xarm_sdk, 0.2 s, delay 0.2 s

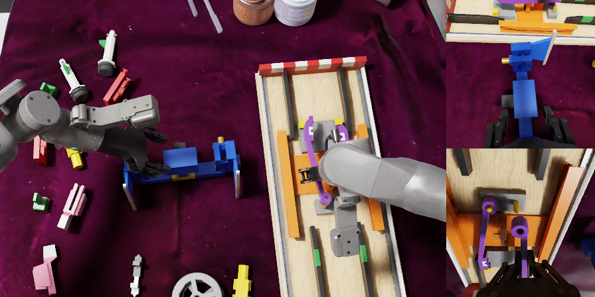R 431 -143 79, 24 7 -97, -25 97 1, 8. L 444 141 108, 5 -71 -71, -98 -18 12, 52. Camera 126 13 1113, 32 2 -95, 6 -100 0
right.set_servo_cartesian([430.8, -143.0, 79.1, 179.5, 14.4, -165.6])
right.set_gripper_position(90)
left.set_servo_cartesian([444.2, 140.7, 108.0, 170.6, -44.3, -72.9])
left.set_gripper_position(613)

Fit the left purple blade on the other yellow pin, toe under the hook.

right.set_servo_cartesian([430.2, -144.2, 71.5, 180.0, 14.6, -165.2])
right.set_gripper_position(0)
left.set_servo_cartesian([444.0, 140.6, 107.9, 170.6, -44.4, -72.9])
left.set_gripper_position(619)
